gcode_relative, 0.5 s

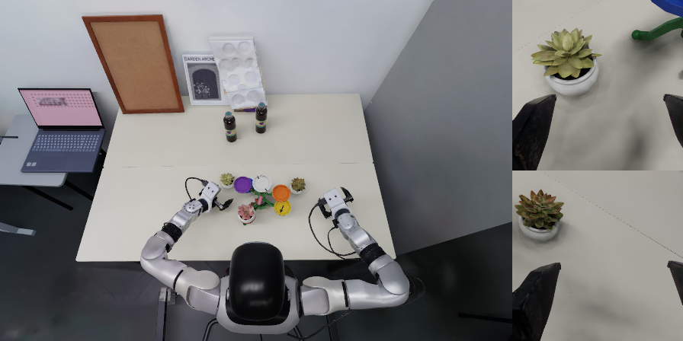R 338 -251 142, 83 12 -54, 37 -85 38, 82. L 364 148 61, 62 -59 -52, -67 -74 2, 81. Camera -9 14 1030, 44 1 -90, 3 -100 1

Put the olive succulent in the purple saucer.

T1 G91 G1 X0.0 Y0.0 Z0.0 A0.0 B0.0 C0.0 S82.4
T2 G91 G1 X17.6 Y5.8 Z-14.6 A0.3 B0.2 C6.6 S82.4
